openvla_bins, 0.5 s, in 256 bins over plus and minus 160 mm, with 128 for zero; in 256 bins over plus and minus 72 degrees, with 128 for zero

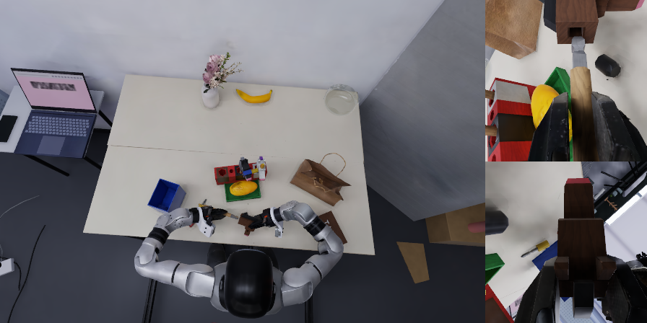R 35 238 1008, -84 36 39, -21 45 -87, 26. L -69 205 1008, 89 1 46, -26 83 49, 13. Camera 1124, 1 -35 -93

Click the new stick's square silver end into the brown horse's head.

128 128 128 128 128 128 0 135 130 128 128 128 128 0
